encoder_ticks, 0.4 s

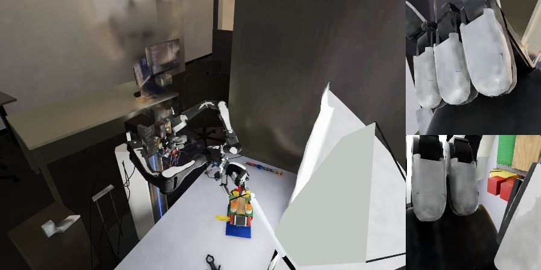R joints -6 -99 57 100 76 135, 480 -32 255, 33 -56 -76, -87 -48 -2, 45, tips 32 110 77, 35 39 82, 22 77 10, 38 76 -3, 52 74 -17. L joints 63 -54 70 141 -93 102, 155 304 50, -2 -12 -99, -98 20 -1, 25, tips 33 -93 74, 33 -42 76, 21 -71 12, 35 -70 -1, 51 -70 -13. Camera 782 -809 1092, -45 72 -53, 85 53 0
1983,923,2696,3180,2908,3589,45,32,110,77,35,39,82,22,77,10,38,76,-3,52,74,-17,2770,1433,2850,3650,987,3205,25,33,-93,74,33,-42,76,21,-71,12,35,-70,-1,51,-70,-13

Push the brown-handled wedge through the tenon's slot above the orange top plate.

1983,923,2696,3180,2908,3589,51,32,109,77,35,40,81,22,77,10,38,76,-3,52,74,-17,2776,1411,2863,3653,993,3206,22,33,-94,74,33,-42,76,21,-71,12,36,-70,-1,51,-70,-13
